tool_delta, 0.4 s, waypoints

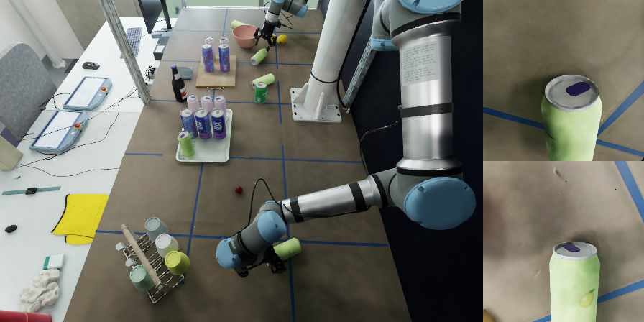R 129 925 1542, -28 94 -18, 82 14 -55, 87. L 134 934 244, 55 80 24, -39 0 92, 88. Camera 1009, 0 82 57, 100 1 0

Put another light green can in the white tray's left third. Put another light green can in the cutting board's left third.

R513501551500500500501 L524499545500500500496
